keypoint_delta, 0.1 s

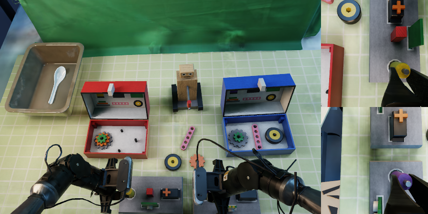R 61 795 166, -42 91 1, 3 0 100, 23. L -169 790 175, 42 91 -4, -5 -1 -100, 23. Camera 851, -7 87 49, 100 8 0

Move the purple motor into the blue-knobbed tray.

R501503499502500524500499478 L498503496503500531500498485
